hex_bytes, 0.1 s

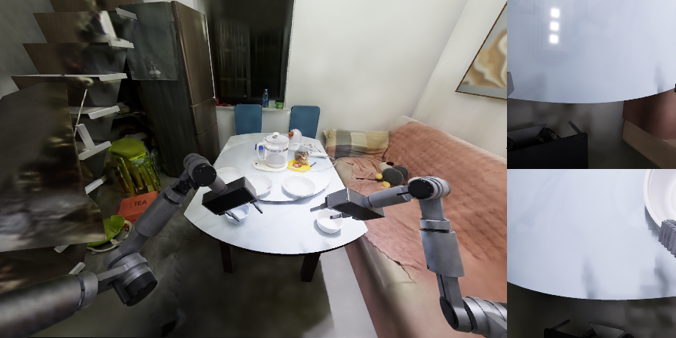R 267 493 469, -44 77 47, 88 47 6, 92. L -17 493 462, 45 86 22, 89 -46 -1, 92. Base. Head 0 32. Camera 640, 0 53 85, 100 0 0

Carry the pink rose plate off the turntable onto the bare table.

8008008008008008000008008008008008008000008407FE808800800
